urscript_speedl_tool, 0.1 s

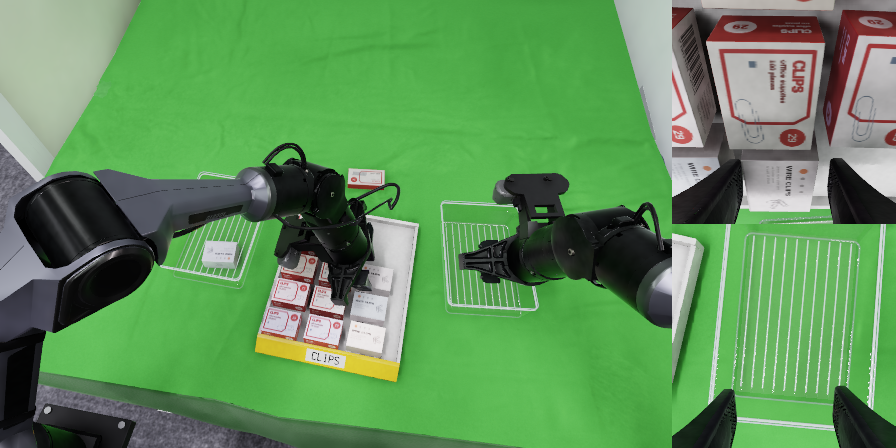R 232 563 280, -4 93 37, 100 2 5, 50. L 42 645 304, 33 94 -6, 20 0 98, 44. Camera 689, 0 85 52, 100 0 0

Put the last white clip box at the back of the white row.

speedl(in_tool([0.000, 0.000, 0.000, 0.00, 0.00, 0.00]), a=5) # right
rq_move(128) # right
speedl(in_tool([-0.017, -0.002, -0.084, 0.00, 0.00, 0.00]), a=5) # left
rq_move(145) # left
